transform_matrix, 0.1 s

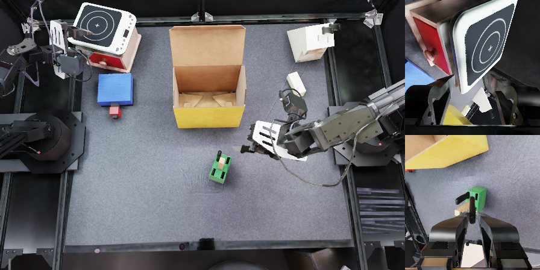R -80 -118 201, 14 43 -89, -25 -86 -45, 9. L 255 333 161, 53 -61 -59, 63 -18 75, 52. Camera -285 9 1010, 29 0 -96, -2 -100 -1
right matrix: 0.959 -0.245 0.141 -0.080 -0.283 -0.856 0.433 -0.118 0.014 -0.455 -0.890 0.201; gripper: 0.009
left matrix: 0.565 0.632 0.531 0.255 0.771 -0.175 -0.612 0.333 -0.294 0.755 -0.587 0.161; gripper: 0.052

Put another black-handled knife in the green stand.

right matrix: 0.953 -0.292 0.076 -0.074 -0.302 -0.915 0.268 -0.096 -0.008 -0.279 -0.960 0.201; gripper: 0.000
left matrix: 0.565 0.632 0.530 0.255 0.771 -0.175 -0.613 0.333 -0.295 0.755 -0.586 0.161; gripper: 0.053
